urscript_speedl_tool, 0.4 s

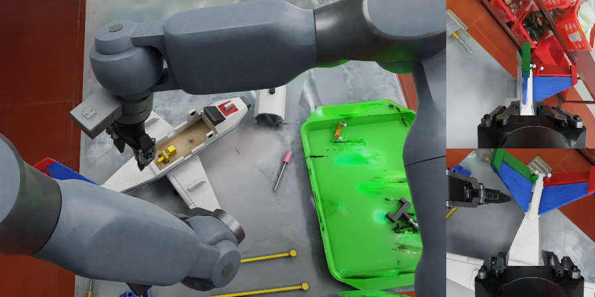R -179 746 310, -16 98 -8, -75 -7 66, 53. L -211 761 212, -62 68 39, -42 -71 56, 22. Camera 900, 0 91 41, 100 0 0

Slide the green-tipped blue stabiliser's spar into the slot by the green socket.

speedl(in_tool([0.035, 0.015, 0.076, 0.06, 0.18, 0.46]), a=5) # right
rq_move(121) # right
speedl(in_tool([0.000, 0.000, 0.000, 0.00, 0.00, 0.00]), a=5) # left
rq_move(199) # left
